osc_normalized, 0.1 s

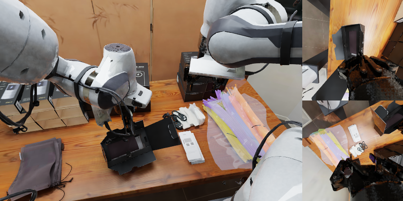R 345 -254 279, 9 -3 -100, 34 94 0, 70. L 340 12 124, 0 1 -100, 97 25 0, 2. Camera -117 6 720, 70 -12 -70, -17 -99 0

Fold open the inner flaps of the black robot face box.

[0.000, 0.000, 0.000, 0.000, 0.000, 0.000, -0.61, 0.002, 0.053, 0.019, 0.004, -0.005, 0.105, 0.99]
